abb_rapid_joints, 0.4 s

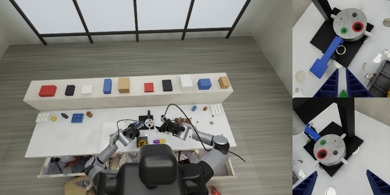R joints -54 -67 76 -104 -53 13 -64, 436 -111 103, 49 61 -62, 70 -70 -13, 82. L joints -23 35 -30 -117 31 69 98, 404 74 102, 48 -40 -78, -80 -58 -19, 15. Camera 31 19 1317, 49 -2 -87, -5 -100 0
T_ROB_R: MoveAbsJ [-53.7,-66.8,75.7,-103.8,-52.8,12.7,-64.2], vmax, fine, tool0;
T_ROB_R: g_MoveTo 82.3;
T_ROB_L: MoveAbsJ [-22.8,35.0,-30.2,-116.9,30.6,69.0,97.9], vmax, fine, tool0;
T_ROB_L: g_MoveTo 14.6;

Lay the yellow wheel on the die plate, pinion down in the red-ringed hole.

T_ROB_R: MoveAbsJ [-26.3,-60.5,49.1,-109.2,-32.2,18.0,-49.7], vmax, fine, tool0;
T_ROB_R: g_MoveTo 96.1;
T_ROB_L: MoveAbsJ [-27.3,38.5,-36.2,-121.2,34.2,74.6,106.4], vmax, fine, tool0;
T_ROB_L: g_MoveTo 24.8;
